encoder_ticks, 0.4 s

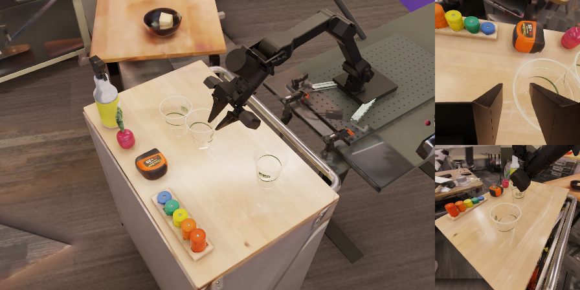R joints 4 126 119 -37 3 -7, 597 32 130, 71 -1 -70, 12 -98 13, 28. Camera 984 669 920, -34 -55 -76, -85 52 0
2093,3485,3404,1623,2083,1965,28

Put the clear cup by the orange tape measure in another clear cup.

2091,3499,3406,1635,2082,1964,26
